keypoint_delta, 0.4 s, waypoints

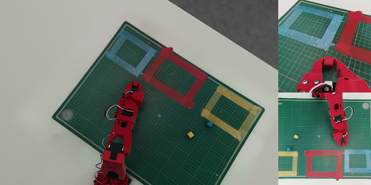R -21 743 174, 17 58 80, 98 0 -21, 16. Camera 764, 0 98 19, 100 0 0

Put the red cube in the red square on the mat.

R525472509529499497498498501
